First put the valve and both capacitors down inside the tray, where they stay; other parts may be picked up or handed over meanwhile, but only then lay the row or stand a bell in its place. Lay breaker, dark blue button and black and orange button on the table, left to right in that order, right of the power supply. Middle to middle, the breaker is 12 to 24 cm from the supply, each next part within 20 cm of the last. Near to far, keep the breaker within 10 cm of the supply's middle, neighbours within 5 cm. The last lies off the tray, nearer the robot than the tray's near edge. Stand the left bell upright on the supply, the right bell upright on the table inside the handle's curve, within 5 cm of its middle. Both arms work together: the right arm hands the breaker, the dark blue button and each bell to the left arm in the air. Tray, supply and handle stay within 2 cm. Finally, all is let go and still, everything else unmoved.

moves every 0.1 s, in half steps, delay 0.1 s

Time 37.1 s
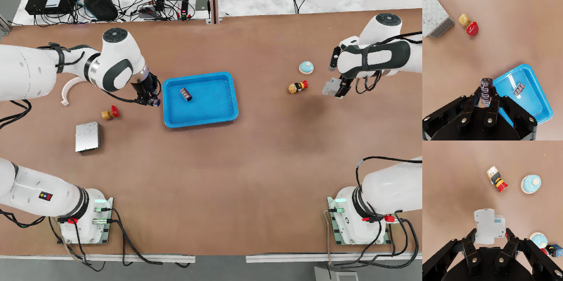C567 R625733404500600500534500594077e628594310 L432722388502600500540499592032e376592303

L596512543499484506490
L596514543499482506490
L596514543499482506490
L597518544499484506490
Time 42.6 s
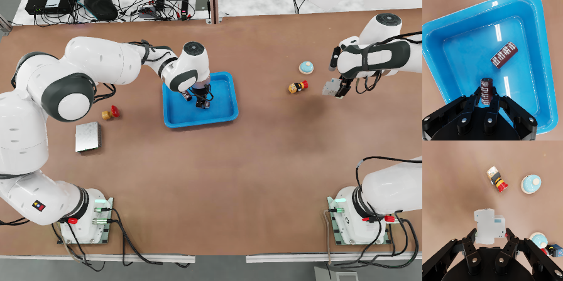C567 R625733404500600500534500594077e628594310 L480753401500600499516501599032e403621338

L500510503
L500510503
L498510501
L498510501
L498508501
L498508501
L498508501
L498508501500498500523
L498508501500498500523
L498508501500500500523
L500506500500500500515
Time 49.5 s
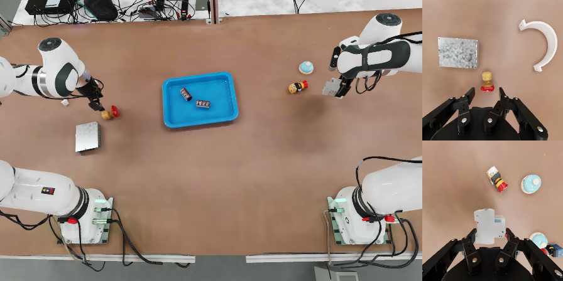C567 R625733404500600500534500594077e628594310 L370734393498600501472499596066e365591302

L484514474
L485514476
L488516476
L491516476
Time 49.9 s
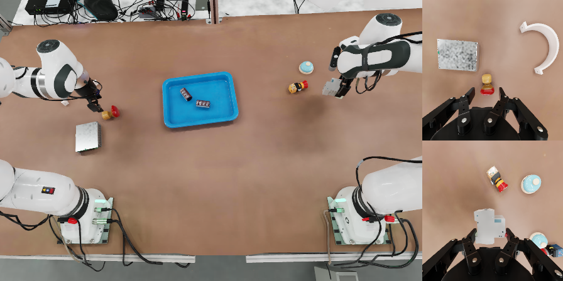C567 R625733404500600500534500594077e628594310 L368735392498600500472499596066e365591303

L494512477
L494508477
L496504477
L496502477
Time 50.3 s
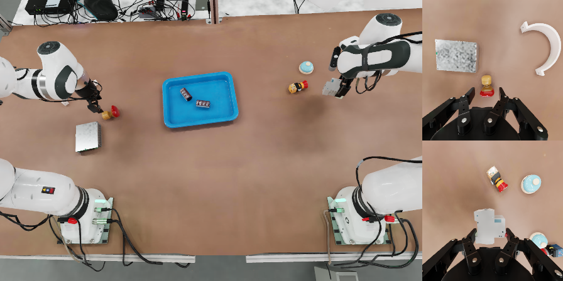C567 R625733404500600500534500594077e628594310 L367737392498600500472499596066e365591304

L496502477
L496502477
L496502477
L499500480
L503496485
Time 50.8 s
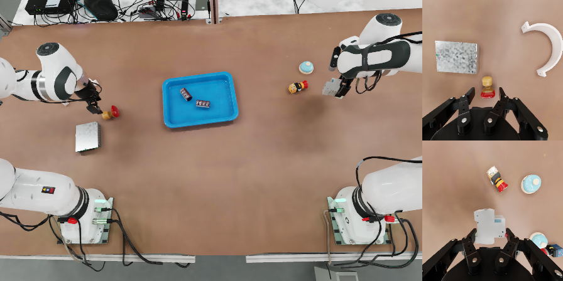C567 R625733404500600500534500594077e628594310 L366738391499600500473500596066e364591304

L505492491
L508490494
L508488494
L506488495
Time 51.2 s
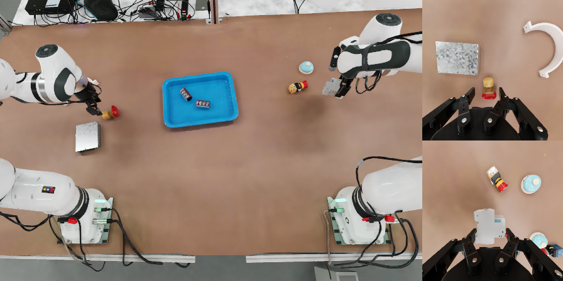C567 R625733404500600500534500594077e628594310 L366738390500600499473501596066e364591304

L503490495
L502490496
L501490494
L501492494
L502492496
L502492496
L502490496
L502490496
L502490496
L502492496
L502492496
L502492496
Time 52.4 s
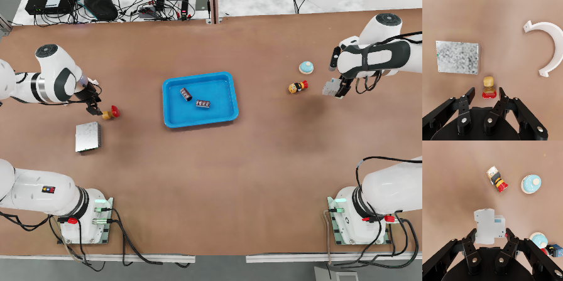C567 R625733404500600500534500594077e628594310 L366738390500600500473500596066e364591304

L501494494
L501494494
L501494494
L502494496
L502494496
L502494496
L500496497
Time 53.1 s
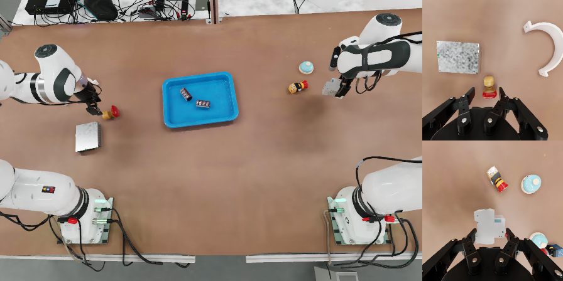C567 R625733404500600500534500594077e628594310 L367737390500600500473500596066e364591303

hold
hold
hold
hold
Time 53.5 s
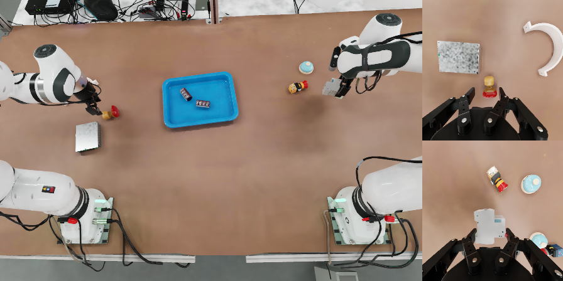C567 R625733404500600500534500594077e628594310 L367737389500600500473500596066e364591302

hold
L499506498
L499508498498498501500
L499520498498496501500
L498530501498492501500
L498548504500490500500
L496562508501488502500
L496574511501490502500
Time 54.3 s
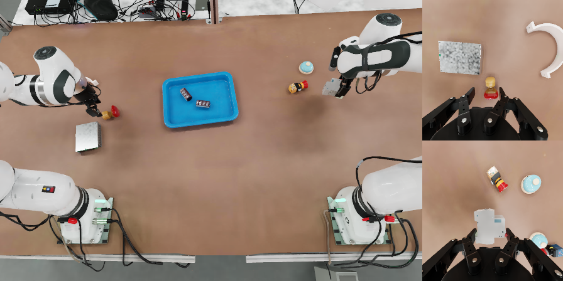C567 R625733404500600500534500594077e628594310 L366738388501600500471500596066e364591303

L497580513498492501500
L497576513498492501500
L499570514498494501500
L498558517
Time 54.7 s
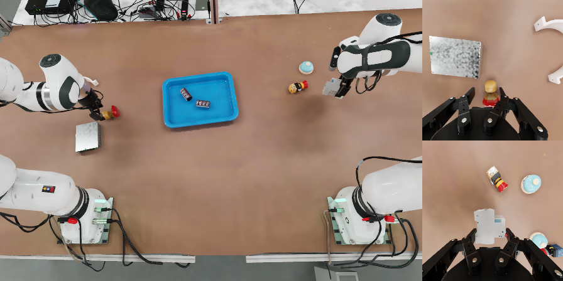C567 R625733404500600500534500594077e628594310 L366746387501600500469500595066e365593310

L500550518
L498540520
L500534521
L500528521
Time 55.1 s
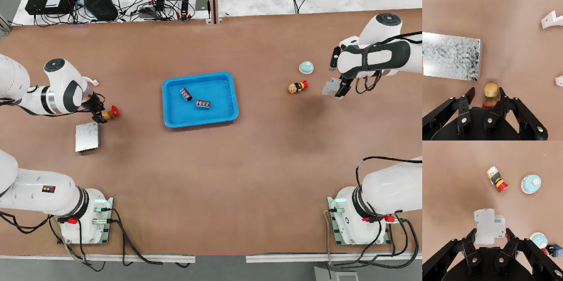C567 R625733404500600500534500594077e628594310 L366751387501600500468500595066e365594314

L500524521
L500522521
L500520521
L498520517
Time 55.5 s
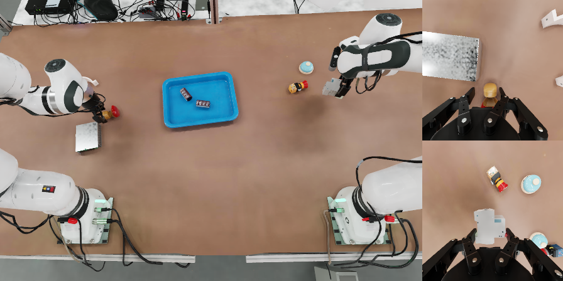C567 R625733404500600500534500594077e628594310 L365752388501600500468500595066e365595316

L499518511
L501514507498498501460
L501510504500498500460
L501506504500498500460
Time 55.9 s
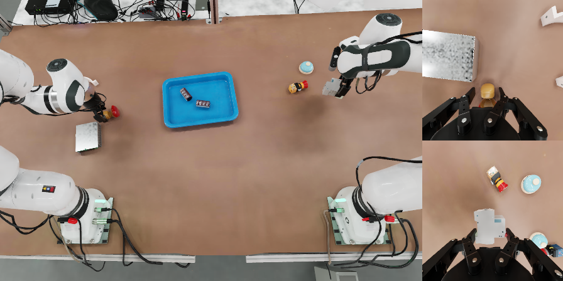C567 R625733404500600500534500594077e628594310 L365753389500600500468500595057e366596318

L501506502500498500460
L501506502500500500464
L501506502500500500464
L501506502498500501464
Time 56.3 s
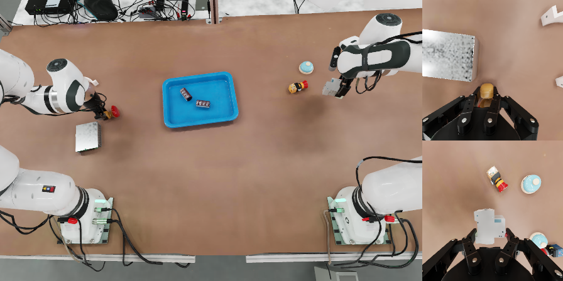C567 R625733404500600500534500594077e628594310 L365753389501600500467500595037e366596318

L501506502
L501506502
L501506502
L501506502
L501502502
L501500502
L500490500
L502480499
L500464497
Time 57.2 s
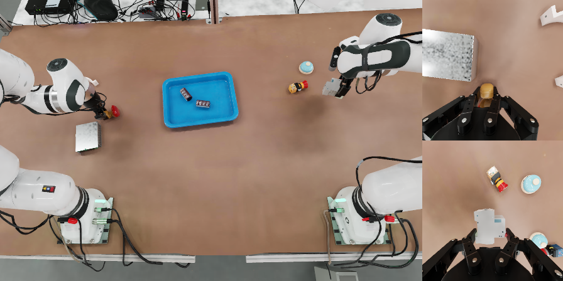C567 R625733404500600500534500594077e628594310 L365753390501600500467500595037e366596318

L500448497
L500426497
L499406496
L498392491
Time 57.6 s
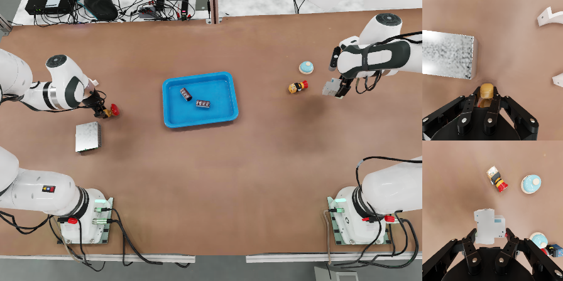C567 R625733404500600500534500594077e628594310 L366750391501600498468502595037e365595316

L497388490
L496404485
L493422485
L493448485
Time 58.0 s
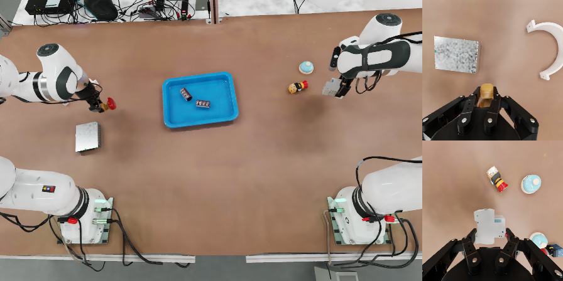C567 R625733404500600500534500594077e628594310 L366738391501600499468502595037e365592307

L492466484
L492478484
L492482484
L492482484
